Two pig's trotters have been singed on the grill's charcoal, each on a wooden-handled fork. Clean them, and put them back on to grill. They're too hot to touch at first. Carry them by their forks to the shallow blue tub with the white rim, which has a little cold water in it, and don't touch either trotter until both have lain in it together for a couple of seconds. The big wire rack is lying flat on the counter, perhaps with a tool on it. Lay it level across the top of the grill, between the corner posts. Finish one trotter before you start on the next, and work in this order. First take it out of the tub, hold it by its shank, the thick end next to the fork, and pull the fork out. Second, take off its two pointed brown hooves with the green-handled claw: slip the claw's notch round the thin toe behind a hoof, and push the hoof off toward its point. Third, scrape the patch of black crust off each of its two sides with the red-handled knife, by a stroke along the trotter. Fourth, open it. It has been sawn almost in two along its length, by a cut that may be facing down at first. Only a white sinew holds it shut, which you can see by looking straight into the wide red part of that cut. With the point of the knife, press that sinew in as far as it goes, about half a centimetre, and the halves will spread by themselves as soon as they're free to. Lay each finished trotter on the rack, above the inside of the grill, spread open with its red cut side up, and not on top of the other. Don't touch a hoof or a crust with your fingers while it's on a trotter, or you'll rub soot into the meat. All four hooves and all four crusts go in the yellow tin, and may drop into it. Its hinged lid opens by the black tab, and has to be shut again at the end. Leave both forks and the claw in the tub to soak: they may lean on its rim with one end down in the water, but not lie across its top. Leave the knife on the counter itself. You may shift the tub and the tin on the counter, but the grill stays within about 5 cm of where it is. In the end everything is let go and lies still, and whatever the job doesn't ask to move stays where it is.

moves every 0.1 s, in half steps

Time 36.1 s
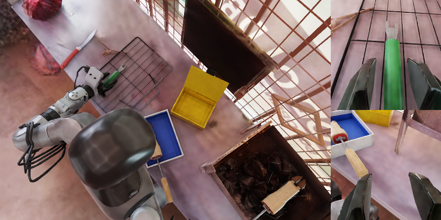C575 R513688219524540588597492478042e482633179 L452714341559548565574499433036e406667276

R531486471501542493500 L500502497
R535482461502542491500
R536476454505542491500
R542472449502544491500 L500502497
R549468448501544490500
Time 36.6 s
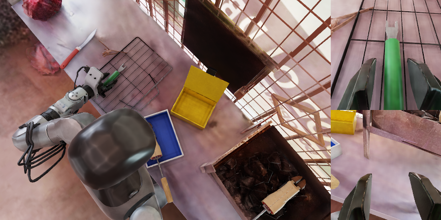C575 R521681212555533577583486446042e476631181 L452714341559548565574499433036e406667276

R553468456500542492500
R552470466498536493500
R545476473496530496500
R530490481496518499500
R525494484496514499500
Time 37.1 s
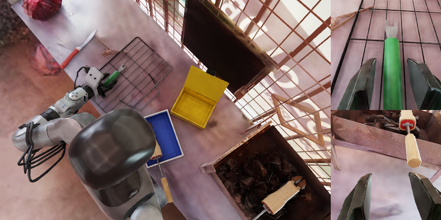C575 R530675207572528563569483429042e475627183 L452714340559548564574499433036e406667276

R523496486494514500500
R523494486494516500500
R519496488494512500500
R516498488494510500500
R516498488496510502500
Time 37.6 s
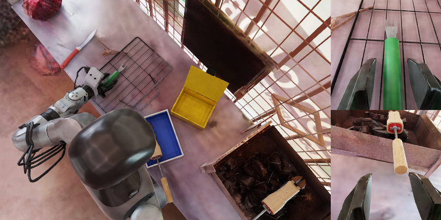C575 R534672206578527557562481424042e476625183 L452714340559548564574499433036e406667276

R516498488495510503500
R516498488495510503500
R511502491494508500500e495496503
R507504493496504502500e493502502
R501508493
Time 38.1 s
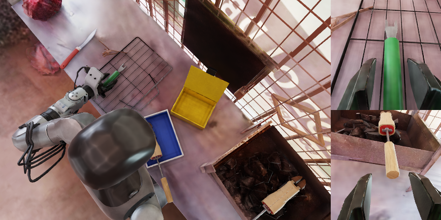C575 R537671205581527552558481421042e476624184 L452714340559548564574499433036e406667276

R500508494495500503500
R501506493
R500506494
R501506496
R500508494
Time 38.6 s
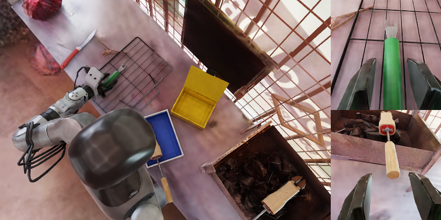C575 R537671205581527552558481421042e475624184 L452714340559548564574499433036e406667276

R500508494
R500508494
R500508494
R500508494
R500508494
R500508494
R500506494
R501504496
R501504496
R501504496
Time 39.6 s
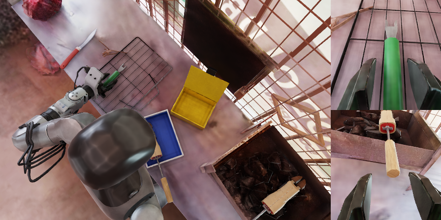C575 R537672205581528552558480421042e476624184 L452714340559548564574499433036e406667276

R500502497
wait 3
R500502497
hold
hold
R517510505497500503500
R532518509496500504500
R532516509
R529510510
R527508508
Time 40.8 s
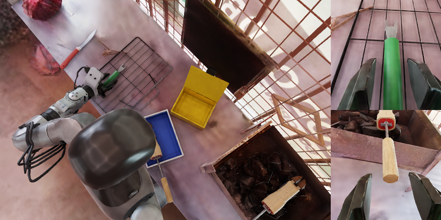C575 R541674206580531551558479421042e479625182 L452714340559548564574499433036e406667276

R526508513
R517504507
R513502506
R515502508
R516502509
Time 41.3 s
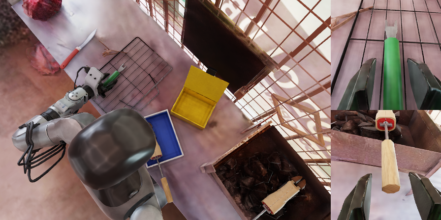C575 R545676208580531551558479421042e482626181 L452714340559548564574499433036e406667276

R518502510
R516502509
R512502508
R507500504
R503498503500502500460 L500500500500500500464
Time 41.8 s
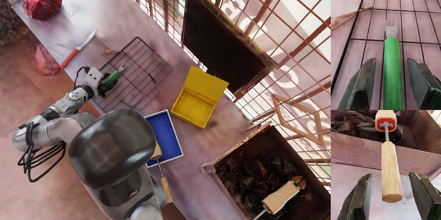C575 R547677209580532551558479421035e484627180 L452714340559548564574499433029e406667276

R503498503500500500460 L500500500500500500464
R503496503501500499473 L500500500500500500478
R503498500501500499483 L500500500500500500484
R503498500501500499483 L500500500500500500484
R503498500501500499483 L500500500500500500484
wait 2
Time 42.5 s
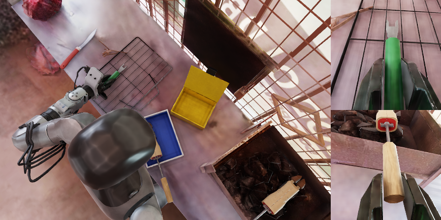C575 R548677209580532551558479421018e484627180 L452714340559548564574499433018e406667276

hold
hold
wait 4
R497474503501498501490 L500474500
R496448504503496500490 L500448500
R492440515507484495490 L530440508500500494490
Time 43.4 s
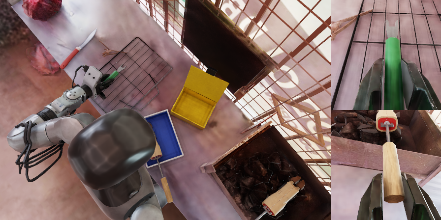C575 R547673209579534552559481422018e484623182 L452710340559550563573500432018e404664277

R490444523512474492490 L562448515499500489490
R490456523514472491490 L569464516498500487490
R485464516511474494490 L570474509498500490490
R484468518511474494490 L574480507498498493490
R481464521511472494490 L584482502
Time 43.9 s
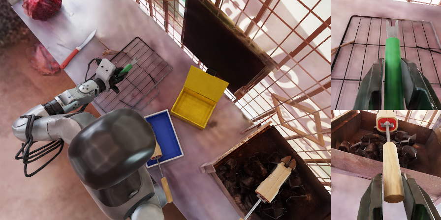C575 R543666214567526570574486434018e484621183 L468703343563545563572496431018e406666284

R489476512507482495490 L552490498
R488474513507482495490 L552498496497502497490
R483474517508478497490 L561502498
R477468523512472495490 L585500498498504496490
R485476514508482497490e494502500 L553506494
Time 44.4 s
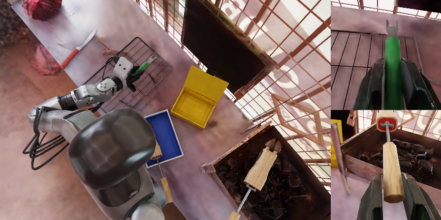C575 R539661218554520582584489447018e486620183 L482701343565544562571494430018e412674293

R481476515507482495490 L552514487496504502490
R476474521508478497490 L560516487499506501490
R466470532511472497490 L581514487500508500490
R479476521508482497490 L549516490
R472480523505482497490 L549518484500504506490
